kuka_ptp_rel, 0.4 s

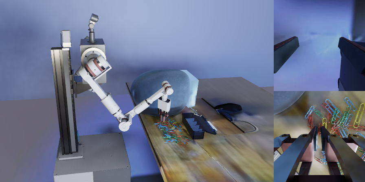R joints 125 -82 -83 -92 25 125 -39, 516 -284 21, 6 31 -95, 71 -69 -18, 7. L joints -51 -81 103 -105 8 48 -20, 284 432 -336, 30 0 -95, 1 -100 0, 78. Torso joints 476. Base. Camera 25 -1959 873, 17 92 -34, 98 -18 0

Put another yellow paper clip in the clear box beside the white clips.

R: PTP_REL {A1 -1.46, A2 -0.04, A3 0.97, A4 -2.33, A5 -0.64, A6 0.05, A7 2.21}
R: GRIP(7.1)
